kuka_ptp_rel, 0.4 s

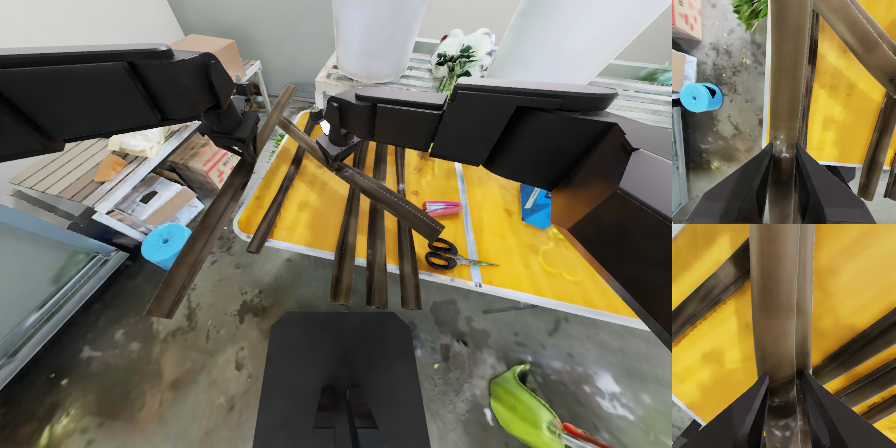R joints -74 10 90 -71 -80 -20 70, 645 27 75, 15 15 -98, 67 -74 -1, 33. L joints 86 -46 -94 104 92 48 -70, 583 228 154, 17 -3 -98, -18 -98 0, 25. Torso joints 120. Base. Camera 217 23 456, 50 0 -86, 0 -100 0

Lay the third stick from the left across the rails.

R: PTP_REL {A1 -1.26, A2 1.19, A3 1.69, A4 4.70, A5 0.00, A6 21.02, A7 -1.76}
R: GRIP(0.0)
L: GRIP(0.0)
